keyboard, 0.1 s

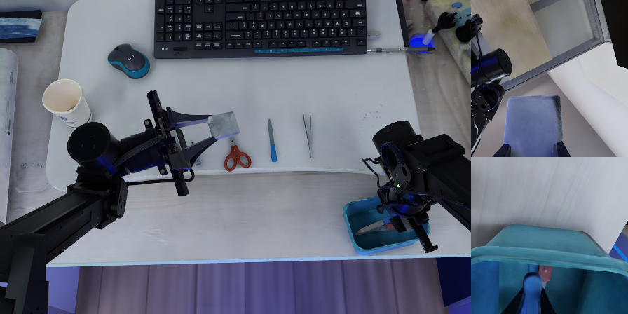R 214 873 266, 3 100 1, 32 0 -95, 11. L -87 697 362, 96 -5 28, -28 -33 90, 29. Camera 864, -7 91 41, 100 8 0

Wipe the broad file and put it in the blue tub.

R> f3 x11 L> f1 s1 x29
